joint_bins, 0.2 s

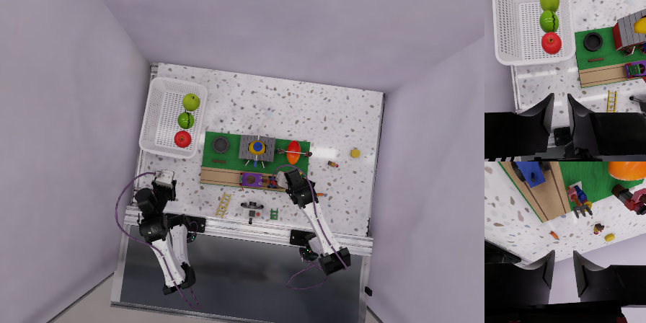R joints 31 86 69 -68 13 -45, 246 -232 127, 19 -17 -97, 94 -24 22, 32. L joints 26 47 61 -60 24 23, 205 338 238, 75 -9 -65, -12 -99 -1, 25. Camera 274 52 1429, 4 1 -100, 13 -99 -1

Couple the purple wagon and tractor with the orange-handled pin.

108 120 106 131 125 82 94 128 128 128 128 128 128 75
